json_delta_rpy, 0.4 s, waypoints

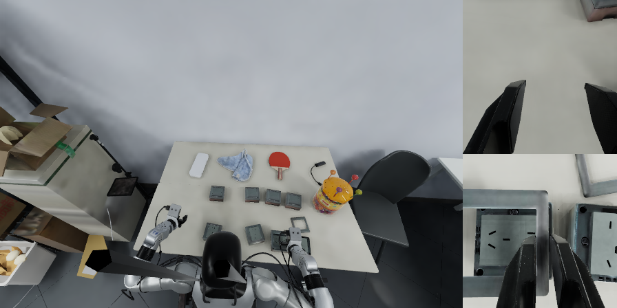R 189 -299 78, 59 -2 -81, -5 -100 -2, 9. L 280 249 111, 71 -20 -67, -27 -96 0, 48. Camera -80 -26 1033, 65 3 -76, 5 -100 0

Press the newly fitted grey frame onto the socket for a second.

{"right": {"position": {"x": -5.4, "y": -5.5, "z": -3.9}, "rotation": {"roll": -0.8, "pitch": 1.3, "yaw": -0.9}, "grip": 0.06}, "left": {"position": {"x": 0.1, "y": 0.1, "z": -0.1}, "rotation": {"roll": 0.0, "pitch": 0.1, "yaw": 0.3}, "grip": 0.59}}
